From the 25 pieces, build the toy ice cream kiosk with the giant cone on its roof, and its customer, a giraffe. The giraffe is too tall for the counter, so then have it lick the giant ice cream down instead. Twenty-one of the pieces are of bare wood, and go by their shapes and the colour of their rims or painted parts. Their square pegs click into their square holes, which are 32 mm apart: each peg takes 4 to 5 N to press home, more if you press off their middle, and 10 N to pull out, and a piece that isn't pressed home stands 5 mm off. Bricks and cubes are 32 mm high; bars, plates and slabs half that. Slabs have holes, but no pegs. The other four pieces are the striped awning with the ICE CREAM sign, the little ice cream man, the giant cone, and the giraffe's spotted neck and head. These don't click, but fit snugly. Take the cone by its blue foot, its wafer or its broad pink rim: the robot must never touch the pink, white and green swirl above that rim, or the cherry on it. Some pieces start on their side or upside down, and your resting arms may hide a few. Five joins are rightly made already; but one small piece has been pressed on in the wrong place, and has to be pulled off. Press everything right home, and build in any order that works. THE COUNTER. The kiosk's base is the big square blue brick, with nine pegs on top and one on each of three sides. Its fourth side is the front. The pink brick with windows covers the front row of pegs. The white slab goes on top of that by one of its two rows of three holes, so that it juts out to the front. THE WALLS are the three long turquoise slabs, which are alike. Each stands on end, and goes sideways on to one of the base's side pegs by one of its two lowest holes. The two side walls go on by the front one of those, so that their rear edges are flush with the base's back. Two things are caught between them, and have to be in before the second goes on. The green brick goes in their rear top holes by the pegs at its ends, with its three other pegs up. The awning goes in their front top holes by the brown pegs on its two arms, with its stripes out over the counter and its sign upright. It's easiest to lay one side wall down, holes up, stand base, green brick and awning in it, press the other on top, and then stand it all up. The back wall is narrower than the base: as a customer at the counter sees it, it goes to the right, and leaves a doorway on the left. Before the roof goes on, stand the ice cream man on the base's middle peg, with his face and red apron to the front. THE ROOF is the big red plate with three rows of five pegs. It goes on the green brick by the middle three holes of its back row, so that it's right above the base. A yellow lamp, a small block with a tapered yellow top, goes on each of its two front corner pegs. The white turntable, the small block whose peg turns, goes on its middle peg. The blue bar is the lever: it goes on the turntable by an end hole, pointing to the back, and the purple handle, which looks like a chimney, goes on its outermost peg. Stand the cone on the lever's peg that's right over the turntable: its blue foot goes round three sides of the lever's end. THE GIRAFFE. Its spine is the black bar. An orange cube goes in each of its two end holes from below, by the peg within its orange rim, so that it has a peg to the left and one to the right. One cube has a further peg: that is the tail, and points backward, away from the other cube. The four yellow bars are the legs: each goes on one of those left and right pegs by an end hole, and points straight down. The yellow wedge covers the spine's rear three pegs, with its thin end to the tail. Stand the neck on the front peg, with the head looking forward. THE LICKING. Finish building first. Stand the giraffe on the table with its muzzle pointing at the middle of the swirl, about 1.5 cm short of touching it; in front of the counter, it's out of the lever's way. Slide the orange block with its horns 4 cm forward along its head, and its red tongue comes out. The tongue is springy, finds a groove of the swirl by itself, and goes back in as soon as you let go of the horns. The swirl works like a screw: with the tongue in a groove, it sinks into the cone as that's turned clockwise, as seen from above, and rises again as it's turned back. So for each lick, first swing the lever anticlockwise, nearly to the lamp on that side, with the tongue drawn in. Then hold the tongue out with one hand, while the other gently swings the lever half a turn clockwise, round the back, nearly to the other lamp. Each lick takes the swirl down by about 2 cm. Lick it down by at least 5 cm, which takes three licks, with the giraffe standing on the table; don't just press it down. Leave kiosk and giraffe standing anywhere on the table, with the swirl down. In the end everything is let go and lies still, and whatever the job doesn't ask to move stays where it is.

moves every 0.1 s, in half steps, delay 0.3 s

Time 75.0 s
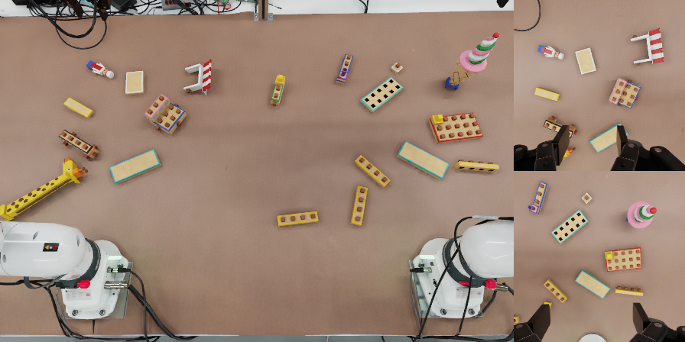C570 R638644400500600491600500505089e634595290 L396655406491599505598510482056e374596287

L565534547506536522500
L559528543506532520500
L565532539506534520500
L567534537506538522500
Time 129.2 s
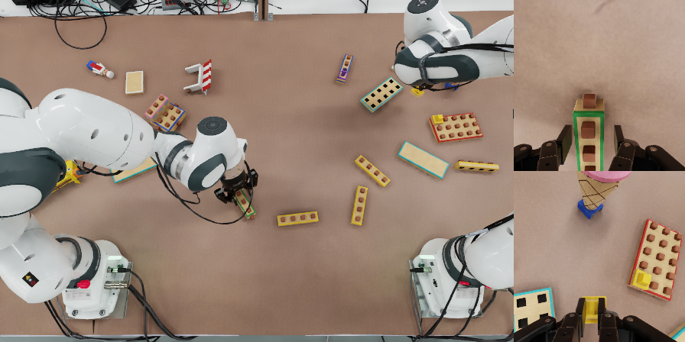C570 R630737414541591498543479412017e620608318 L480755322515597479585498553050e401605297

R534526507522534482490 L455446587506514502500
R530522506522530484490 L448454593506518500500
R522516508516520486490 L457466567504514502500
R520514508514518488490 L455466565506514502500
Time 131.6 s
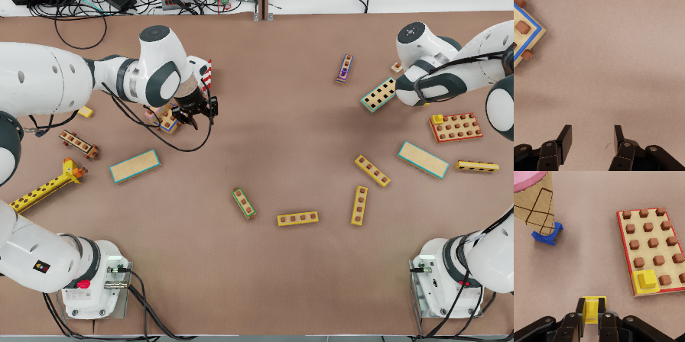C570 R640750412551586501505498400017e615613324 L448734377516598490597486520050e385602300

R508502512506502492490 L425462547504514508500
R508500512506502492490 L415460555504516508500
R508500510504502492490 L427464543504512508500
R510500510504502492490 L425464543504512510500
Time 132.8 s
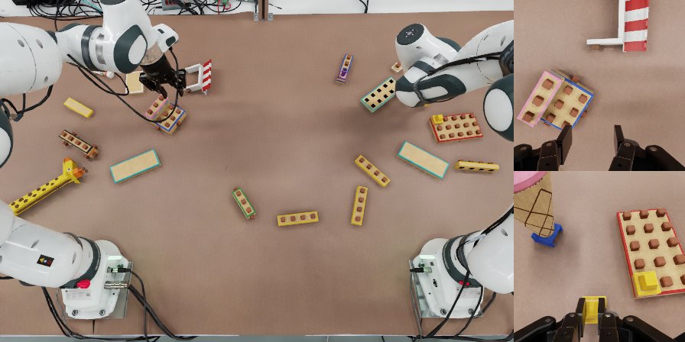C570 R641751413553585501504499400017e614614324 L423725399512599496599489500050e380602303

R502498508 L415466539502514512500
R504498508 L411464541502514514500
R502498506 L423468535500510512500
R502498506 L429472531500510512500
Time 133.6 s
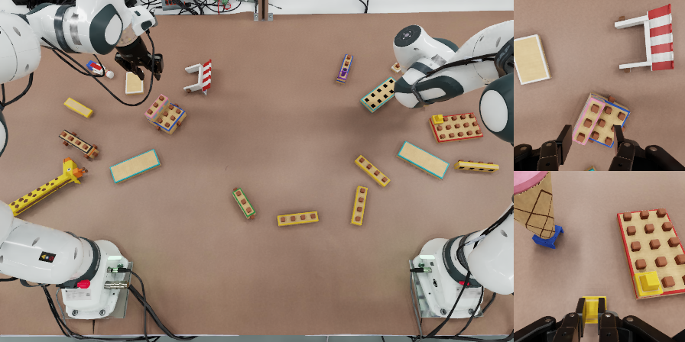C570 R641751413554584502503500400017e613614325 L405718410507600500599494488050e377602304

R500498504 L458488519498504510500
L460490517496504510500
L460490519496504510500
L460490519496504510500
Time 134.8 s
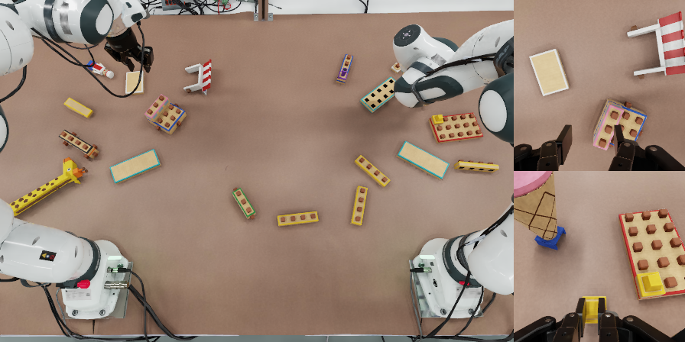C570 R641751414554584502503500400017e613614325 L399716415503600501598497483050e376602305

L474494508496500508500
L474494506496500508500
L472494506498500508500
L472494506498500508500
L472494506498500508500
L472494506498500508500
L472494506498500508500
L478494506496498506500
L488496504
L496500504
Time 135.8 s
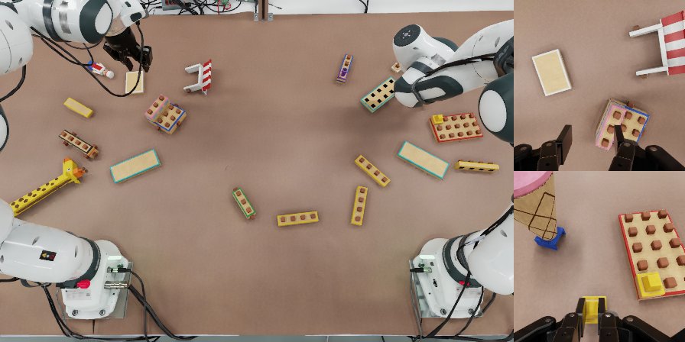C570 R641751414554584502503500400017e613614325 L397715415502600501598499482050e376602305

hold
L504502500
hold
hold
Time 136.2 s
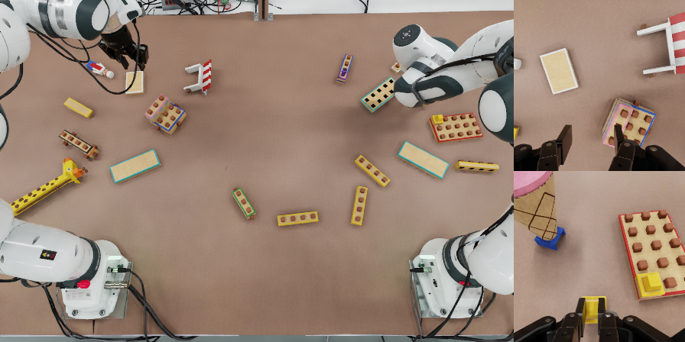C570 R641751414554584502503500400017e613614325 L395715416501600500598499483050e375603306

hold
hold
hold
hold
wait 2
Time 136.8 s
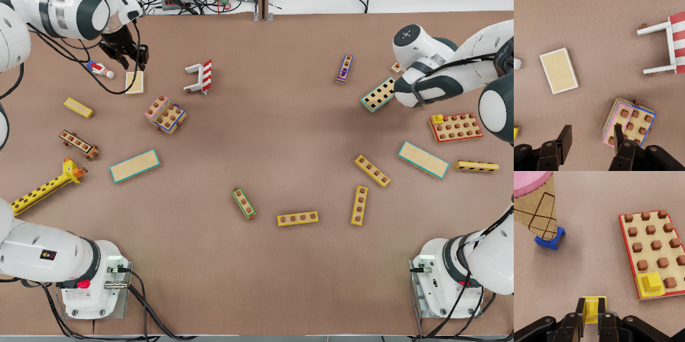C570 R641751414554584502503500400017e613614325 L395715416500600500598500482050e376603306

hold
hold
hold
hold
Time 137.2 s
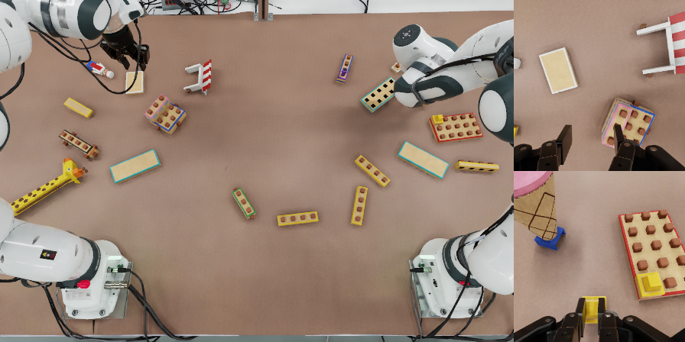C570 R641751414554584502503500400017e613615325 L395715416500600499599500483050e376603306

hold
R502508504
R502514506500500502490
R502518506
R502522506
R502520506
R500520506
R500516508
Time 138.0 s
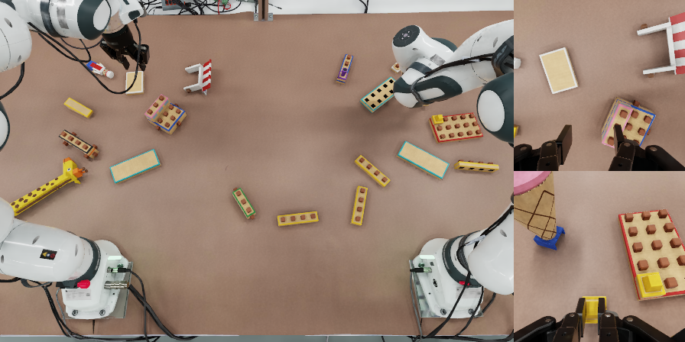C570 R642752414555584501503500400017e613615325 L395715416500600499599500483050e376603306

R498514508
R498512508
R498512508
R498510506
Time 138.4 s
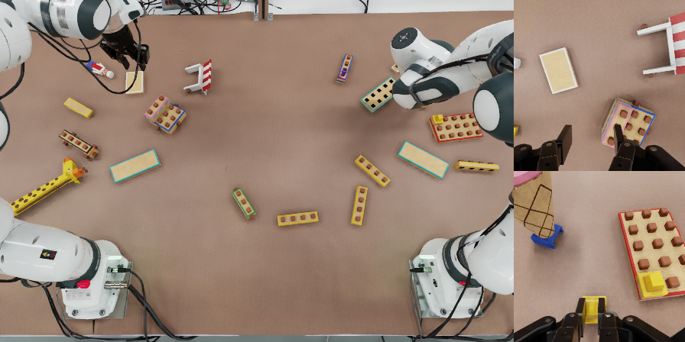C570 R642754413555583501503499400017e612616326 L395715416500600499599500483050e376603306

R498510506
R498510506502500504524
R498508506502500504524
R498508506502500504524
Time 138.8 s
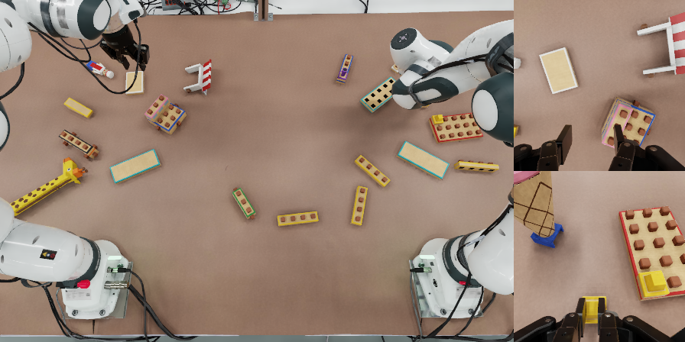C570 R642754414555583501503499400017e612617327 L395715416500600499599500483050e376603306

R498508506502500504515
R498508506
R498508506
R500508504
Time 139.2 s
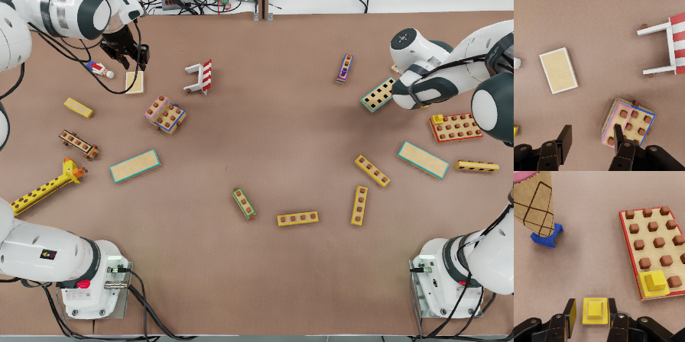C570 R642754414555583501503499400041e612617327 L395715416500600499599500483050e376603306

R502506504
R502504502
hold
hold
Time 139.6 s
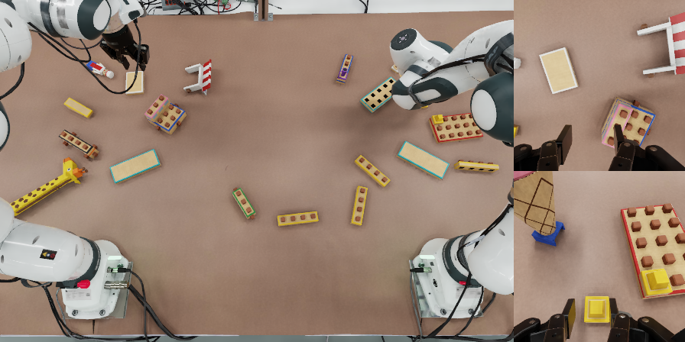C570 R642755414555584502504500400041e612617327 L395715416500600499599500483050e376603306

hold
R498496500
R494494498
R488486498
R484480496
R474464494
R466450489
R466436485494496504500
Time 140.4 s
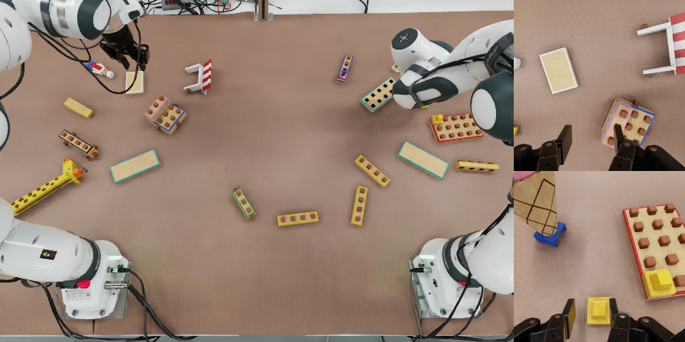C570 R642755416554584503503501400041e612617327 L395715416500600499599500483050e376603306

R470426482492490506500
R480428480488476510500
R490432476484464512500
R496440470480456514500
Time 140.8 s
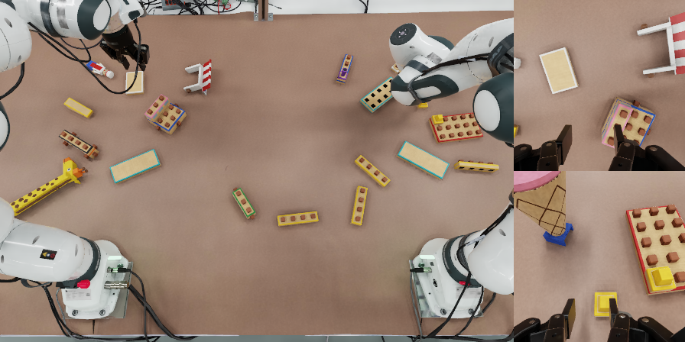C570 R638749417554584504505502400041e613615325 L395715416500600499599500483050e376603306

R501446468480452516505
R500450470482448518500
R500454472482448520500
R498458472482448520500
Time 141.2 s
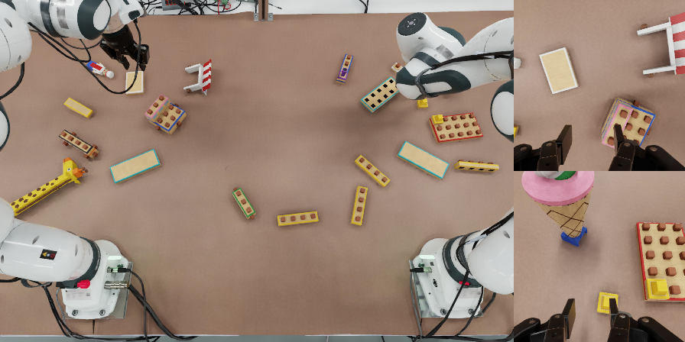C570 R638741418550587508523495403041e617610320 L395715416500600499599500483050e376603306

R494462472482448520500
R492468474482448518500
R492472476482448518500
R492478478482448518500
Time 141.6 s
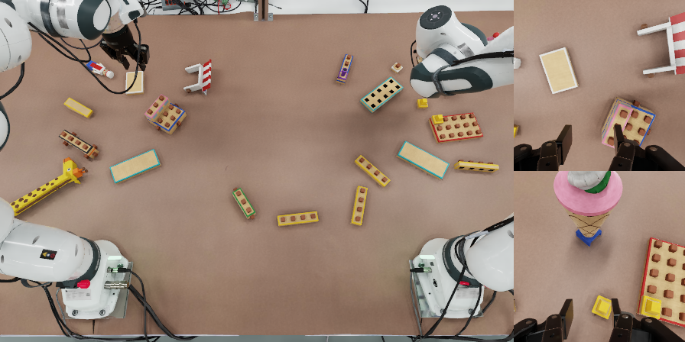C570 R640736418540591512547490412045e622606315 L395715416500600499599500483050e376603306

R492482482484448518500
R492488482484448518500
R492494480484446518500
R492500478484446518500
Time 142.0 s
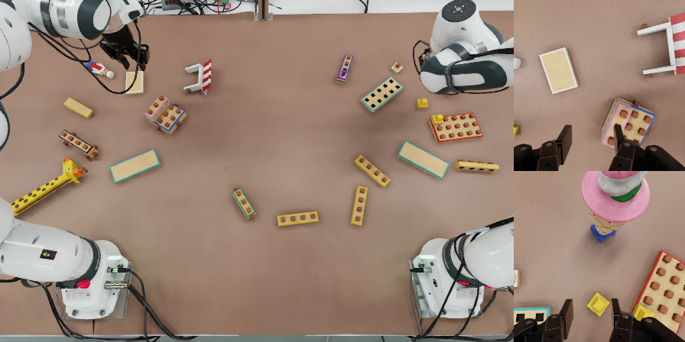C570 R640733418530594512568488428045e626604312 L395715416500600499599500483050e376603306

R492502476486446516500
R494508476486448516500
R492512478486448516500
R492518480486448518500
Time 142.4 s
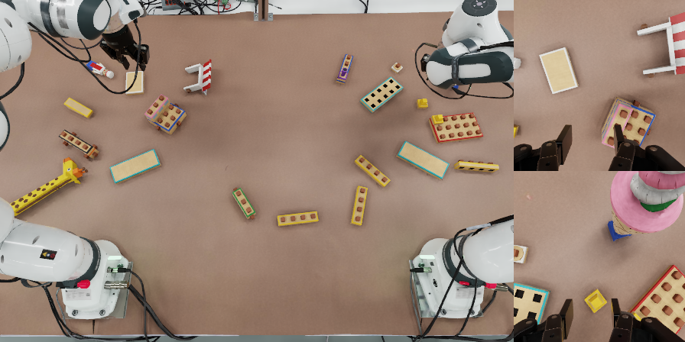C570 R641734418520597511585488449045e629603312 L395715416500600499599500483050e376603306

R492524484486448518500
R494532486484448516500
R494538490484446516500
R492536494484452514500
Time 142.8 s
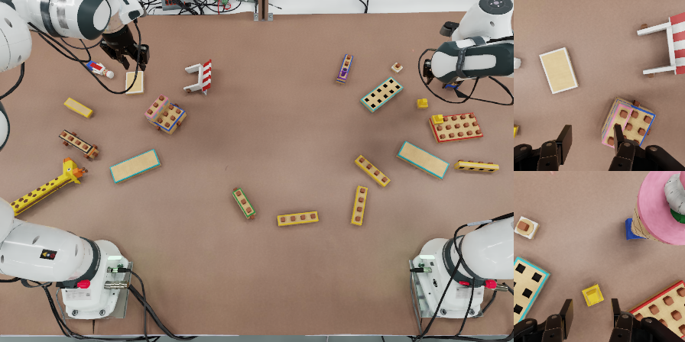C570 R642736416510599508596493472045e631604313 L395715416500600499599500483050e376603306

R490532498486458512500
R488528500490472510500
R486524500492482508500
R486520498494490506500
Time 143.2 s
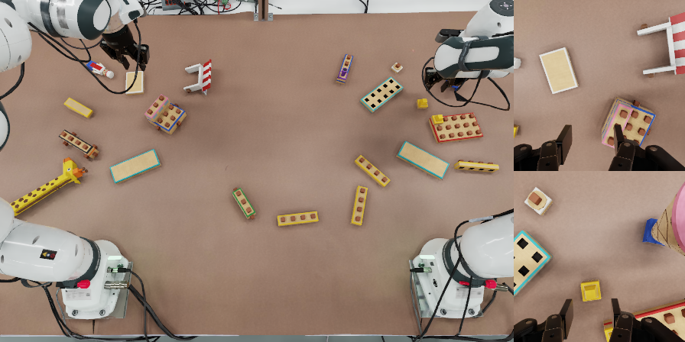C570 R643742415503600503600497496045e633606317 L395715416500600499599500483050e376603306

R486518498496492504500
R486512498498494504500
R486510498498494504500
R488512500500494504500
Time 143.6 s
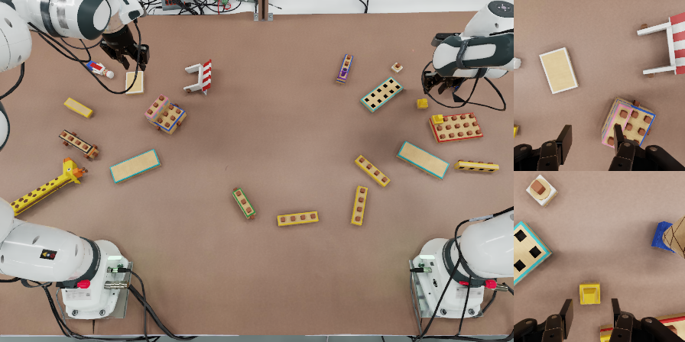C570 R643746415502600501600498501045e634608320 L395715416500600499599500483050e376603306

R488508502500494504500
R488506502500494504500
R488504500500494504500
R488500502500494504500
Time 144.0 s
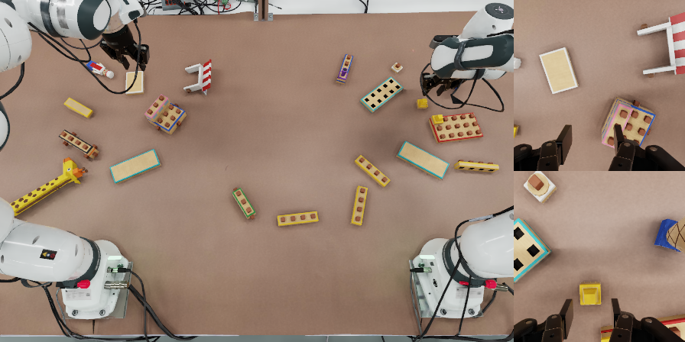C570 R643748414502600500600498501045e634608321 L395715416500600499599500483050e376603306

R488500502500494504500
R488498502500494504500
R488500500500494504500
R488500500500494504500
R488500500500494504500
R488500500500494504500
R488500500500494504500
R490500500
R494500500
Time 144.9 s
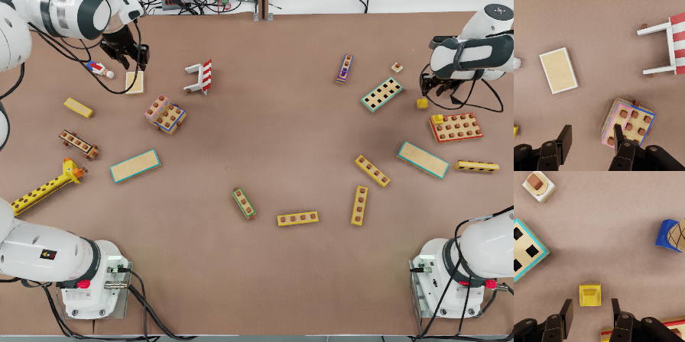C570 R643748415502600500600498501045e634609321 L395715416500600499599500483050e376603306

hold
hold
hold
hold
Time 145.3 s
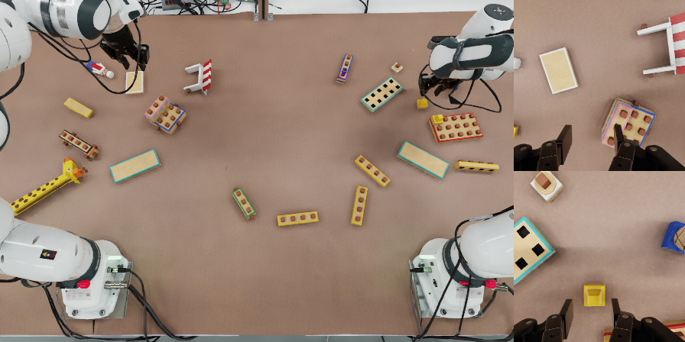C570 R641748415500600500600500504045e634609321 L395715416500600499599500483050e376603306

hold
R500510496500502500500
R502522490
R502532490
R502538492
R500536492
R500532494
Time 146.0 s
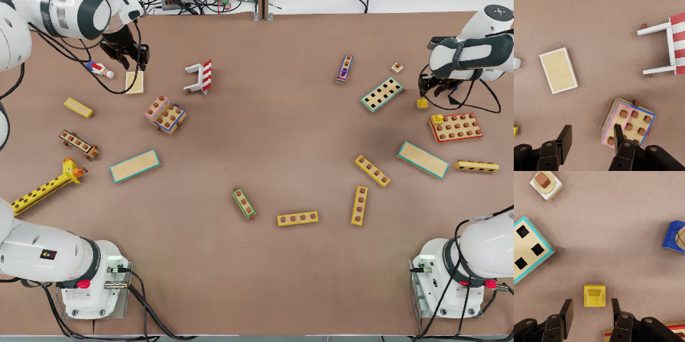C570 R641750414500600500600500503045e634609322 L395715416500600499599500483050e376603306

R500526494
R500520496
R500518496
R500516496
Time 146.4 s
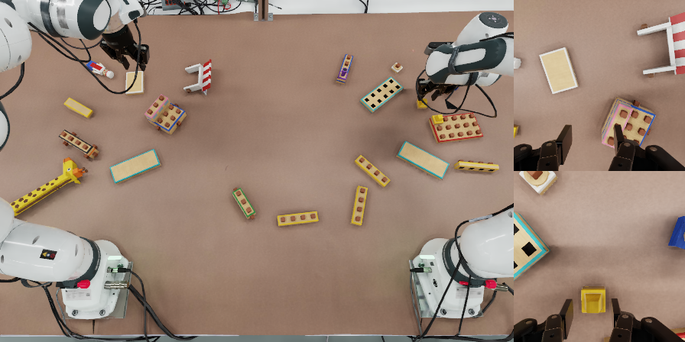C570 R641755414500600500600500503045e634611325 L395715416500600499599500483050e376603306

R500512498
R500508498
R500504498
hold
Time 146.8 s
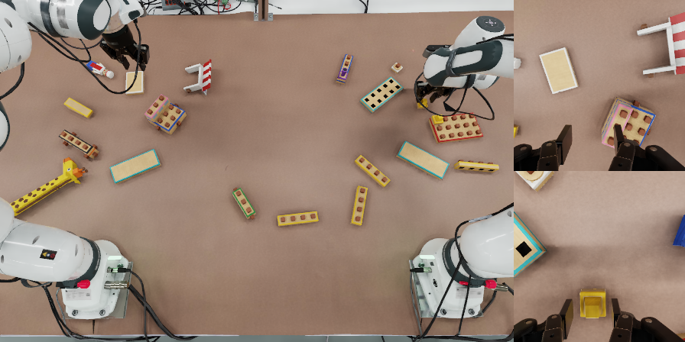C570 R641757414500600500600500503045e634612326 L395715416500600499599500483050e376603306

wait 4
R500502496
R500502496
hold
R500500498500500500490
R500500498500500500490
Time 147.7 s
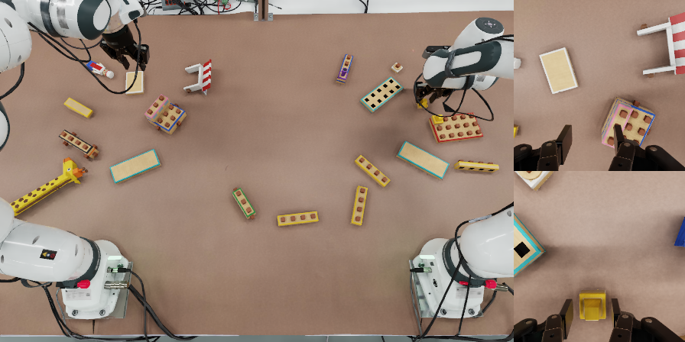C570 R642758414500600500600500503045e634613326 L395715416500600499599500483050e376603306

R500500498500500500490
hold
hold
hold
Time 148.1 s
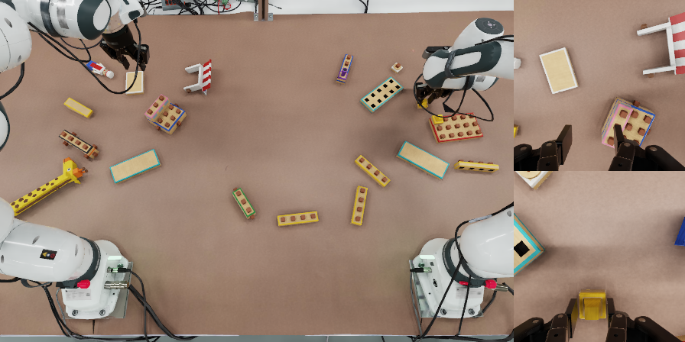C570 R642758414500600500600500503035e634613326 L395715416500600499599500483050e376603306

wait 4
R500498500500500500465
R500496500500500500465
R500496500500500500466
R500496500500500500481
R500496500500500500481
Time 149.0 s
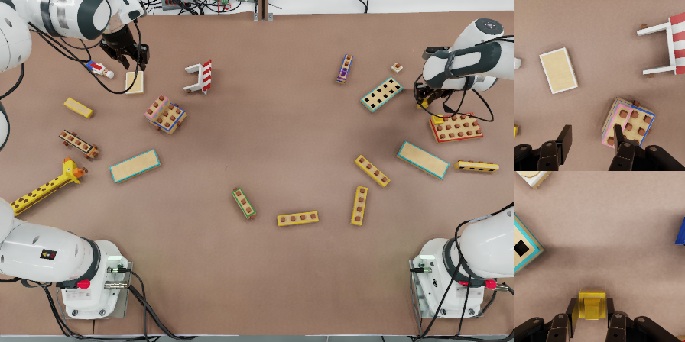C570 R642758413500600500600500503019e634613326 L395715416500600499599500483050e376603306

R500496500500500500481
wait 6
R500488500
R500480498
R498460480
R497444458
R499426420496498500490
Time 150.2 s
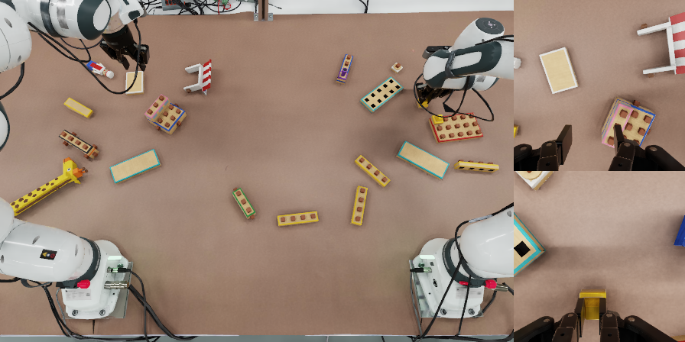C570 R642757414500600501600500503019e634612325 L395715416500600499599500483050e376603306

R502412388496496500490
R524404376498492500490
R548400377498490498490
R578424407498490498490
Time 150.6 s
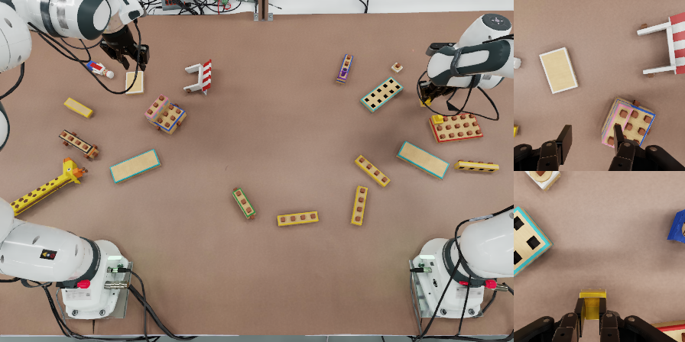C570 R641749409499600501600501503019e634607317 L395715416500600499599500483050e376603306

R595448438498492498490
R603472464498492496490
R574492481498494496490
R572508497496494496490
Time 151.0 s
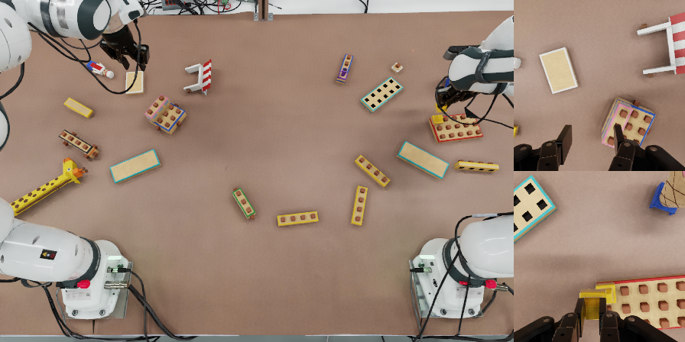C570 R649736395498600501600502508019e636599302 L395715416500600499599500483050e376603306

R574516507496494496490
R588522517496494496490
R574522521
R576532531
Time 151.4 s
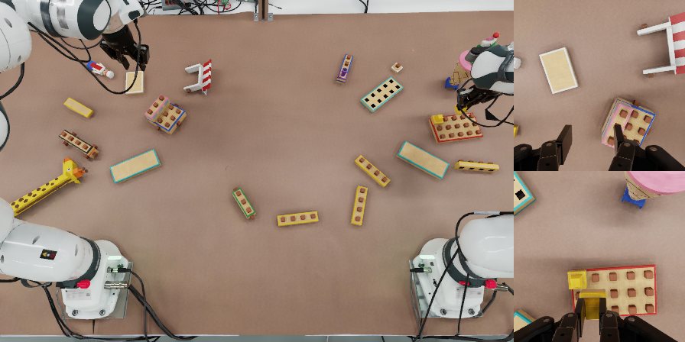C570 R660734393498600502599501511019e638598299 L395715416500600499599500483050e376603306

R571538539496496498490
R571542543
R561538539498496500490
R551542535
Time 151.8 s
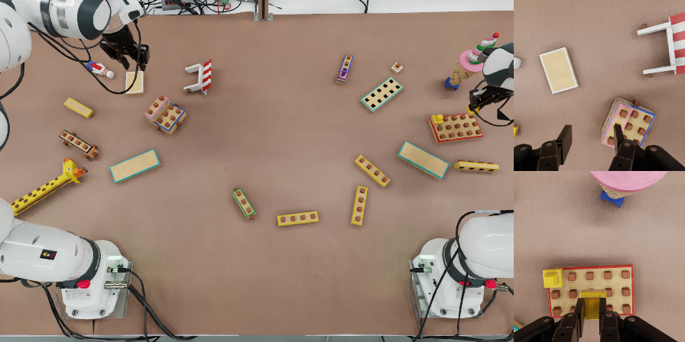C570 R670736394499600502599500513019e640599303 L395715416500600499599500483050e376603306

R542544529
R536542527
R528536522
R522534520
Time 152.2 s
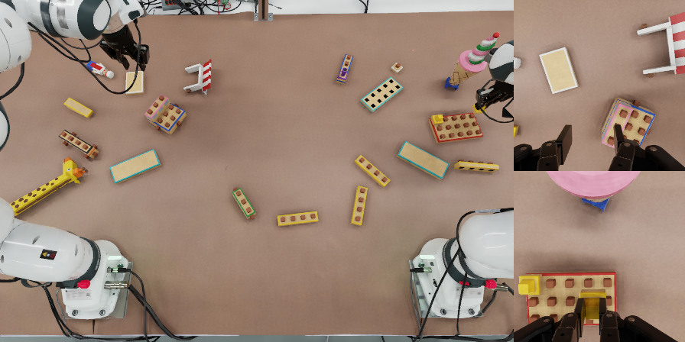C570 R678740397499600501599501515019e642602309 L395715416500600499599500483050e376603306

R518532516
R516530514
R512530512
R512530510
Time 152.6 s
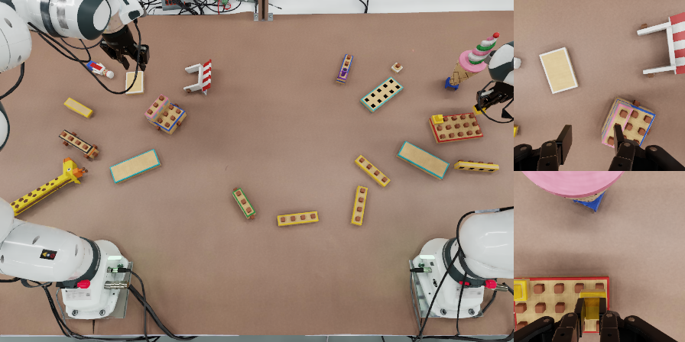C570 R680744398499600501599501515019e644604312 L395715416500600499599500483050e376603306

R510528510
R510526510
R508522510
R508520510
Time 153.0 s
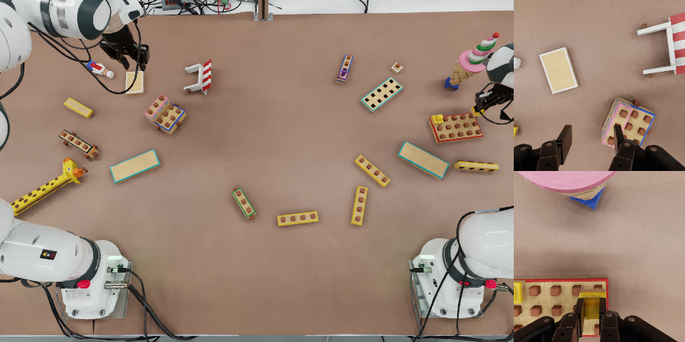C570 R680746398499600501599501515019e644605314 L395715416500600499599500483050e376603306

R508516510
R508516510
R508514510
R508514510
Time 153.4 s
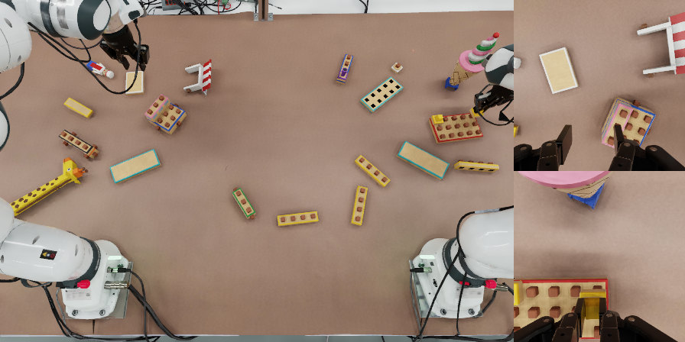C570 R680747398499600501599501515019e644605315 L395715416500600499599500483050e376603306

R508514510
R508514510
R508514510
R508514508
R506512508
R504506506
R504502504
R502498504
hold
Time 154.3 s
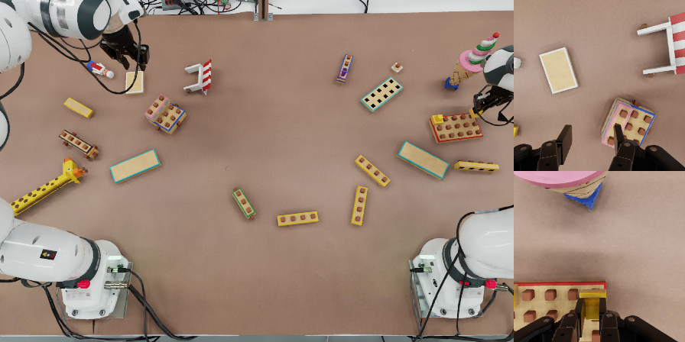C570 R681749399499600501599501515019e644606316 L395715416500600499599500483050e376603306

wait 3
R500500502494500498490
R500500504488500498490
R500502502488500498490
R500502502490500496490
R502504498492500496490
R502504494494500496490
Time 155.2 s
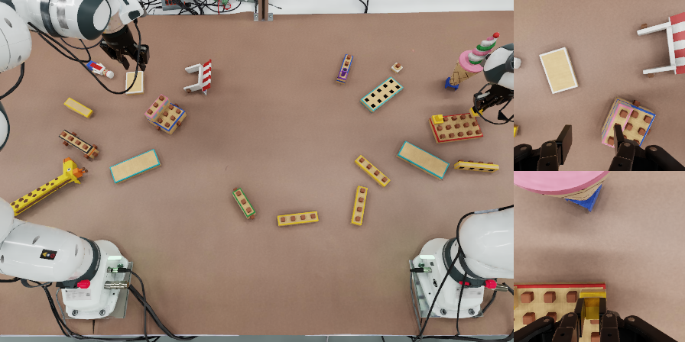C570 R681749400498600499599502515019e644607317 L395715416500600499599500483050e376603306

R502502492494502496490
R502500492494502496490
R502500494494502496490
R502500494494502496490
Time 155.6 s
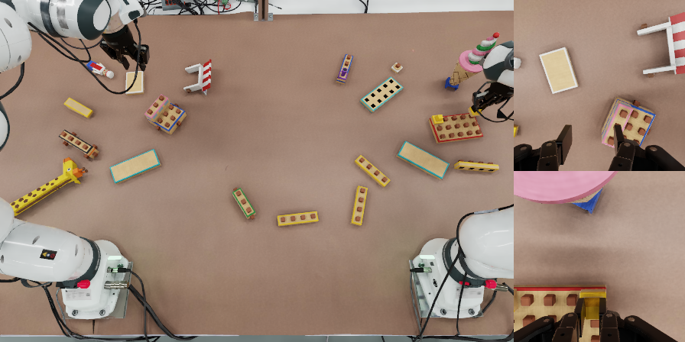C570 R681750401498600498599502515019e645608319 L395715416500600499599500483050e376603306

R502502494494502496490
R502502494494502496490
R502502494494502496490
R502502494494502496490
R502502494494502496490
R502500494494502496490
R502500494496502496490
R502500494496502496490
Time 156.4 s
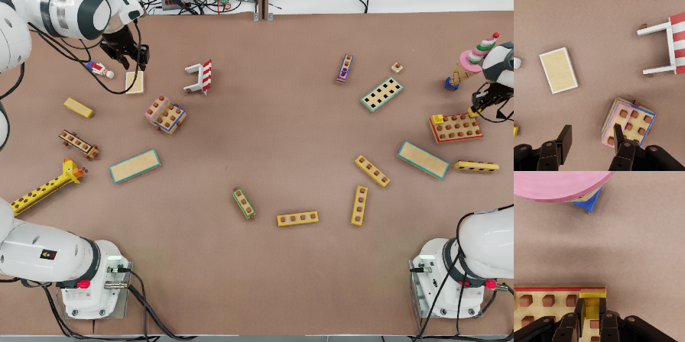C570 R681751401498600498599502515019e645608319 L395715416500600499599500483050e376603306

R502500494496502496490
R502500494496502496490
R502502494496502496490
R502502492496502496490
R502502494496502496490
R502500494496502496490
R502500494496502496490
R502500494496502496490
R502500494496502496490
R502502494496502496490
R500502496
R498502498
R498504498
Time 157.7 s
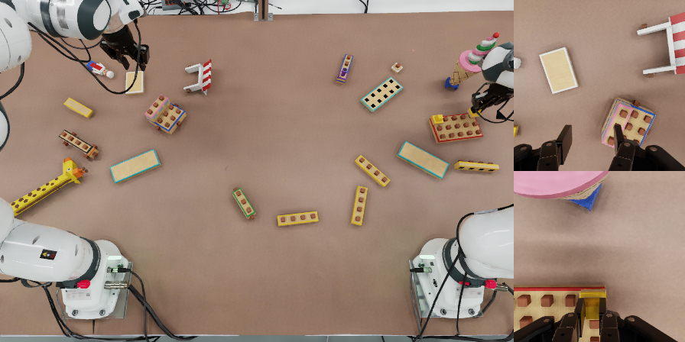C570 R681751400499600497599501515019e645608319 L395715416500600499599500483050e376603306

R500504498
R502506498
R502508498
R502512498
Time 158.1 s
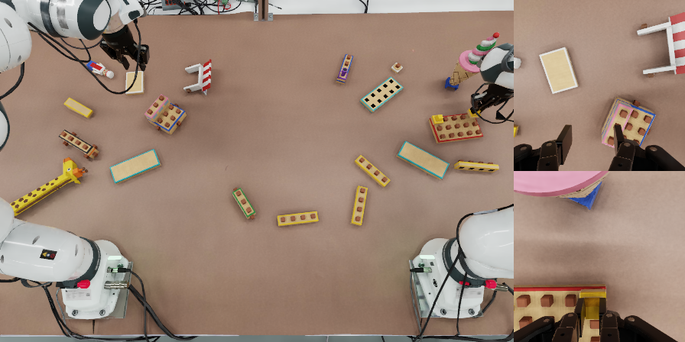C570 R681752400500600497599501515019e644609320 L395715416500600499599500483050e376603306

R502516498
R502518498
R502522498
R502522498
R502522498
R502522498
R502522498
R502522498
R502522498
R502522498
R502522498
R502526498
R502530498
R502534498
R502538498
R502542498
R502546498
R502546498
R502546498
R502546498
R500546498
R500546498
R500546498
R500546498
R500546498
R500554496498500496490
R500560496498500494490
R500566496498500492490
R498566494494500494490
R498566494490500496490
R500566494490500500490
R502566494490500506490
R502566492496502508490
